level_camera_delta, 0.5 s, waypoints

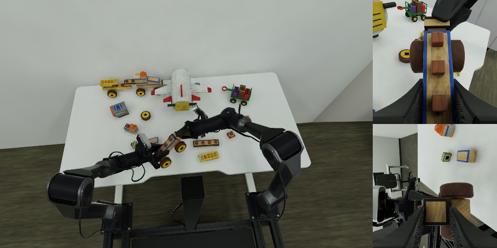R -30 823 421, -87 49 -9, 48 87 11, 30. L -100 866 371, 80 40 44, 55 -20 -81, 31. Camera 1007, -1 87 50, 100 1 0

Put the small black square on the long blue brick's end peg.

R491509483498495499470 L504486508504500497469
